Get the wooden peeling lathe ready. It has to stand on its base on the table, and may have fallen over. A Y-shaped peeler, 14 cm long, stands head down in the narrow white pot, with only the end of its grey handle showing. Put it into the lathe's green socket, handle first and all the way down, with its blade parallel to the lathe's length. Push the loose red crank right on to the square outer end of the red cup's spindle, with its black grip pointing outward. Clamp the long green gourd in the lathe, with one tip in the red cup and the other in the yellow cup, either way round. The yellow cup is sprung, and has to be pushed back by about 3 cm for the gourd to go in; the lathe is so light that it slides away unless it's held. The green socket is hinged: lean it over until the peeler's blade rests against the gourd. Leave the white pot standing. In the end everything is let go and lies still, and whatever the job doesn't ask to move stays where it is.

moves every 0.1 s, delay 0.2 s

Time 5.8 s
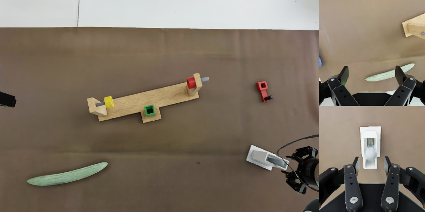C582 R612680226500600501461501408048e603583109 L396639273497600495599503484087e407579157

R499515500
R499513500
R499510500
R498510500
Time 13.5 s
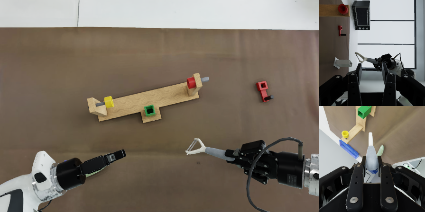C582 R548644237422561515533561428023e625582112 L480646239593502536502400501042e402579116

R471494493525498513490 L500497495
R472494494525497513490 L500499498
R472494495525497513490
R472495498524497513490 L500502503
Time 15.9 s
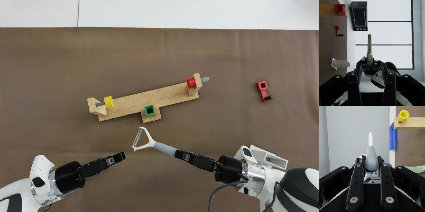C582 R515645239405501531501600499023e623578132 L480644238593500538500400500042e401580113

R500497500
hold
hold
hold
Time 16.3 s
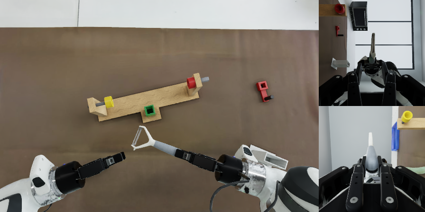C582 R514643239405500531499600500023e623578132 L480644238593500538500400500042e401580114

L503500501
L505500504500502500500
L513500511500504500500
L521501517500507501500
L529503522500508501500
L533505524499508501500
L529507520499506500500
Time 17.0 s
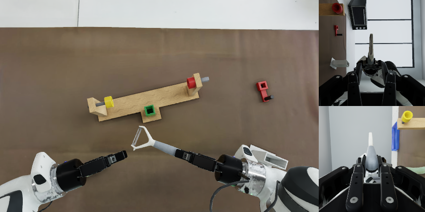C582 R514643239405499531499600500023e623578132 L482642239594500535500400499042e401579117

L527507515499504500492
L525505510500503500492
L522502506500501500492
L520499505
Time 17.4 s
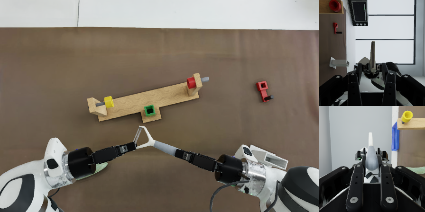C582 R514643239405499531499600500023e623578132 L489644245595501530501400501038e404577127

L515499505
L514499506
L513500507
L514501508
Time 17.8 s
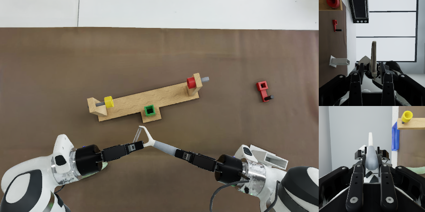C582 R514643239405499531499600500023e623578132 L493644245596502528502400500034e405577130

L515501509
L514501509
L511501508
L508501507
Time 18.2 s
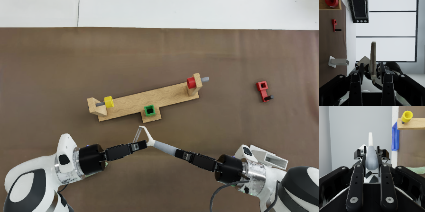C582 R514643239405499531499600500023e623578132 L496644246596502528502400500034e406577131

L506501506
L506501505500497498500
L505501504
L504501503
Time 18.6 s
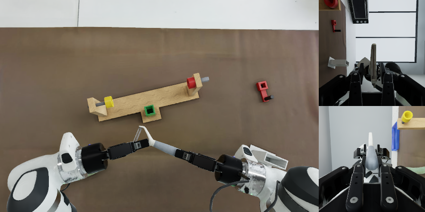C582 R514643239405499531499600500023e623578132 L497644247596502528502400500034e406576133

L501500502
hold
hold
L499499500501500500466
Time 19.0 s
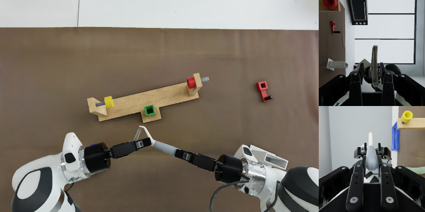C582 R514643239405499531499600500023e623578132 L498644247595501530501400501034e407576133

L499500500501500500466
L499500500500500500466
L499500499500500500482
L499501499500501500486
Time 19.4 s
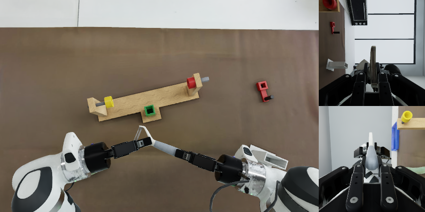C582 R515643239405500531500600500023e623578132 L498644248595500530500400500015e407576134

L499501499500501500486
L499501499500501500486
L499501499
L499501499
L499501499
L499501499
L499501499
L499501499
L499502499
L499502499
L499502499
L499502499
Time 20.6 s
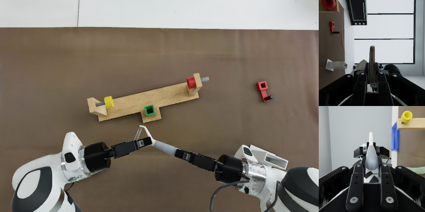C582 R515643239405500531500600500023e623578132 L498643248595500530500400500013e407576134

L499502499
L499502499
L499502499
hold
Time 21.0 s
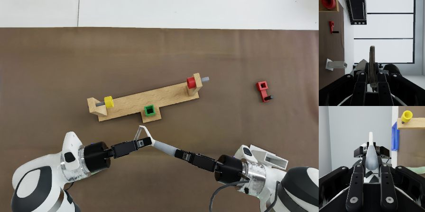C582 R514643239405500531500600500023e623578132 L498644248596500529500400500013e407576134

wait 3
R501500500500500500527
R501499500500500500527
R501499500500500500527
R501501501500500500519
R501504501500500499506 L501497500
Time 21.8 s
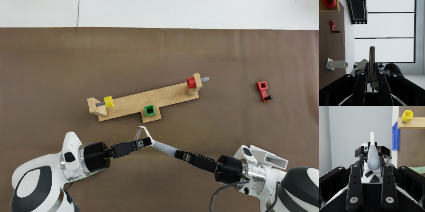C582 R514642239405499531499600500037e623578132 L498644247596501529501400500013e407576134

R500507501 L501495500
R500507501 L501495500
R500507501 L501495500
R499507500 L501495500
R499506500 L501495500
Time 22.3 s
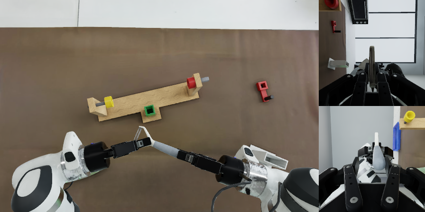C582 R515641239405498531499600501050e624578131 L498645247596501528501400500013e407576134

R499505500 L501495500
R498504501 L501495500
R498503501 L501495500
R498503501 L501495500
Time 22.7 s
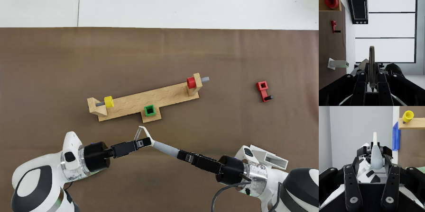C582 R515642239405499531499600500050e624578131 L498645247596501528501400500013e407576134

R498503501 L501495500
R498502502 L500496500
R499501502 L500497501
R499500502
R499499502
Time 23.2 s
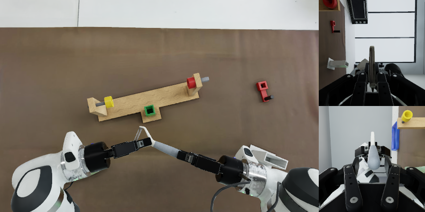C582 R515643239405500531500600500050e624578132 L498644247596501528501400500013e407576134

R499498502
R499498502
R499498502
hold
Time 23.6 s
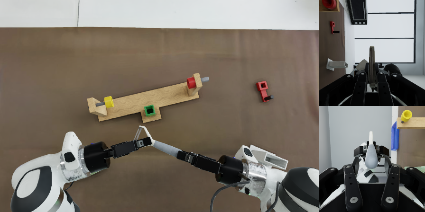C582 R515643239405500531500600500050e623578132 L498644248596500529500400500013e407576134

hold
hold
hold
hold
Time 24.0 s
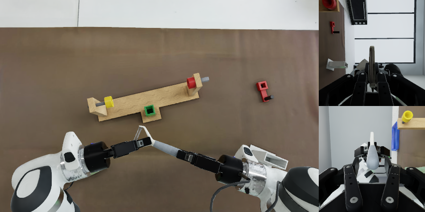C582 R515643239405500531500600501050e623578132 L498644248596500529500400500013e407576134

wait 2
R506500497
R513500495
R527501492
R541501489499500500500
R541499486
R544501490497499498500 L500501500501500501490
R544504494496497494500 L500502501502501502490
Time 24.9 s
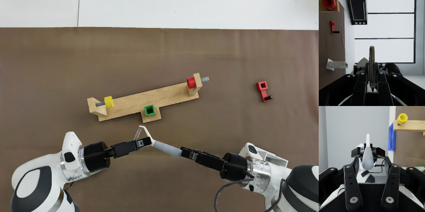C582 R520646240405502530503600502050e624578132 L498644248596500529500400500013e407576134

R538504497496497493500 L500502501502501502490
R537507505495496491500 L500503503506503505490
R534510511495495489500 L500505505509505508490
R531510515495495489500 L500506507510507509490
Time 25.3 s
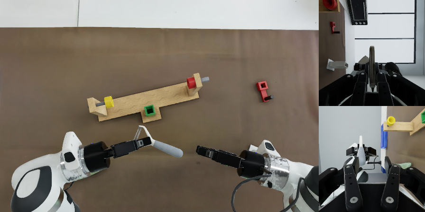C582 R532649241404511527512599500050e626579128 L498644248596501529501400499013e407576134

R531513522494495488500 L500508510512509511490
R531519525494494486500 L499510514514510513490
R529521526493494486500 L498513517514509513490
R529523529493494485500 L498516520515510513490
